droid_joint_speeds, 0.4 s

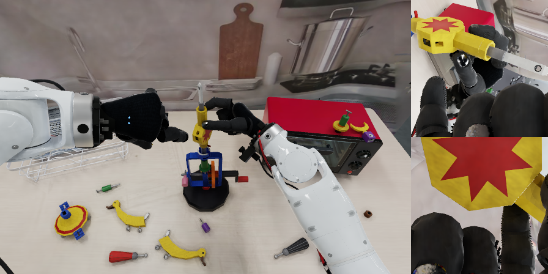R joints -73 -75 72 -88 -6 -17 18, 503 5 336, -26 93 27, -96 -27 1, 18, tips -1 -140 191, 3 -170 186, -4 -127 90, 6 -125 86, 10 -127 69. L joints 32 -23 -34 -122 82 -34 13, 428 89 366, 53 -2 -85, 23 -96 16, 49, tips -40 128 191, -31 185 187, -11 134 94, -1 132 80, 10 126 67. Camera 95 -10 697, 69 2 -72, 0 -100 -3

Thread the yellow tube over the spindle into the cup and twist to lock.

[-0.02, -0.01, -0.01, 0.07, -0.02, -0.08, -0.03, 1.00, 0.000, 0.000, 0.000, 0.000, 0.000, 0.000, 0.000, 0.000, 0.000, 0.000, 0.000, 0.000, 0.000, 0.000, 0.000, 0.00, 0.00, 0.00, 0.00, 0.00, 0.00, 0.00, 0.45, 0.000, 0.000, 0.000, 0.000, 0.000, 0.000, 0.000, 0.000, 0.000, 0.000, 0.000, 0.000, 0.000, 0.000, 0.000]
